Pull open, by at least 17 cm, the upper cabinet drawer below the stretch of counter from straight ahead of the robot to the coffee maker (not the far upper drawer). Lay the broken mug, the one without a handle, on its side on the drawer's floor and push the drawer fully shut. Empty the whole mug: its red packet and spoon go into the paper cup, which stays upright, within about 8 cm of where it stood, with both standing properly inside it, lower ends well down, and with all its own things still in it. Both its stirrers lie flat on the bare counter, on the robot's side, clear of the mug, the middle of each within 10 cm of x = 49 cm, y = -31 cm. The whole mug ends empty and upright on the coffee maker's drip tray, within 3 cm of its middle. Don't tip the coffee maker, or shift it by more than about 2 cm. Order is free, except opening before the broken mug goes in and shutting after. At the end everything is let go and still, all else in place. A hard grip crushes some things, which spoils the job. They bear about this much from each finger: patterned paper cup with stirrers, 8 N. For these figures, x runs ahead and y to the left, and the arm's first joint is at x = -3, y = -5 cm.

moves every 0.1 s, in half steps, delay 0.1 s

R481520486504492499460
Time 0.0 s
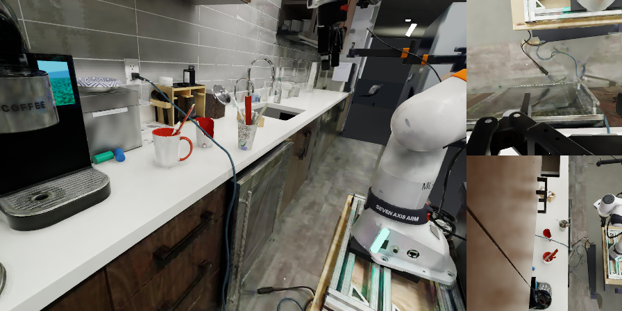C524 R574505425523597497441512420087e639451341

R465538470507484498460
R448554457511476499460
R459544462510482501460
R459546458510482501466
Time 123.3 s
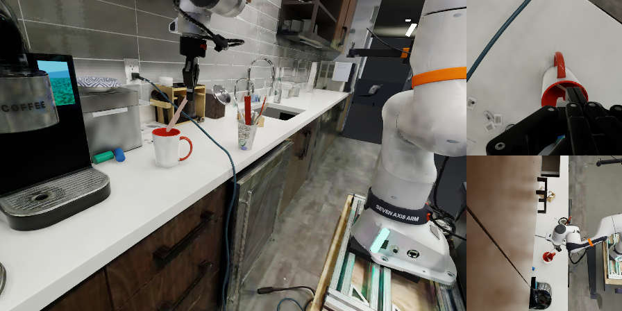C524 R472530430494600500495500400003e582445379

R543460593507508511498
R531476595507508512498
R519488569505506510498
R514490565505508512498
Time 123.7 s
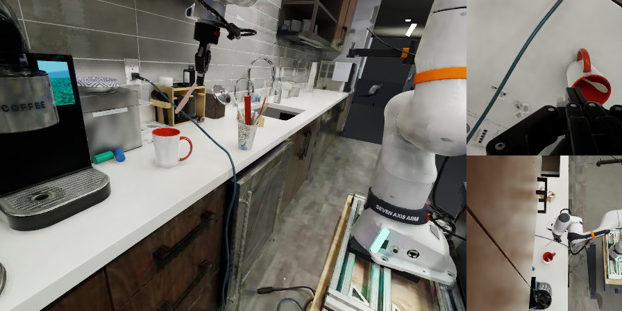C524 R477524445488599504491503400003e587443379

R513490567505508516498
R516488578506510521498
R519492562504508516498
R529494561503508518498
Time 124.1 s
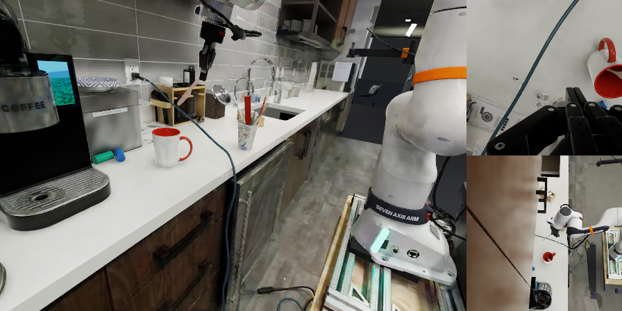C524 R478521456480598508485505401003e588443381

R533494562504508520498
R539492571506510523498
R537496551503508518498
R544492547503508518498
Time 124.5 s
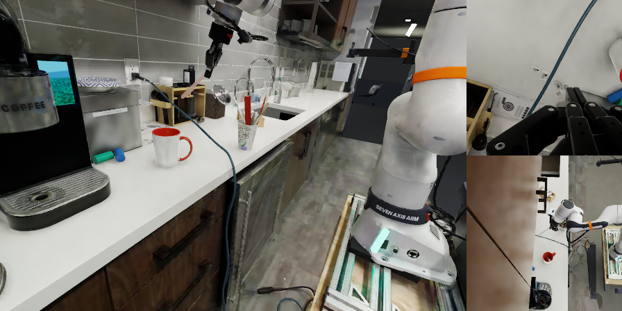C524 R481520468471595512480507402002e590443382

R551488545504510520498
R559484552505510525498
R552490535505508518498
R558500537504508520498
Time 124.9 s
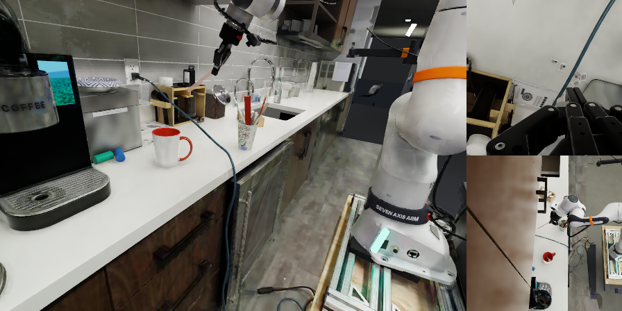C524 R488517479461591518473507404002e594442382

R560508537506508523498
R567516548505510525498
R555516532503508518498
R556524530503508518498
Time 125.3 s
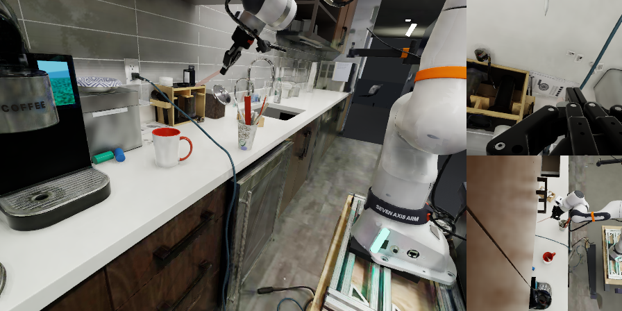C524 R496518488453585523467507406002e598442381

R553528533504508520498
R559536541506508523498
R551532530505506516498
R553534533505508516498
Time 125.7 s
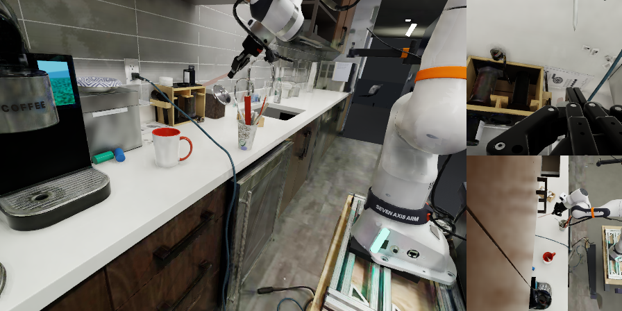C524 R502522495446580527462506408002e599442382

R550534536507508519498
R554540544508510521498
R542536534506506514498
R544550526505506510498
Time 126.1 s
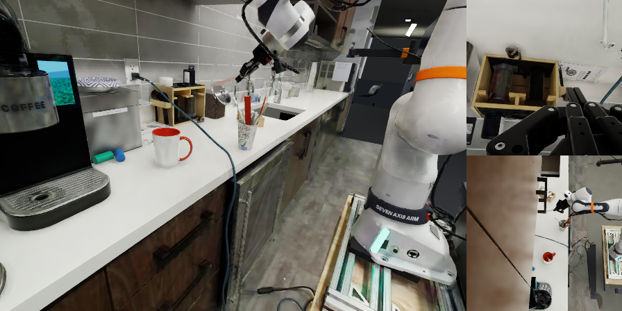C524 R510525501439573532457504410002e599442383

R544560520505506510498
R547568517505506512498
R555580513505506510498
R556584507506506508498
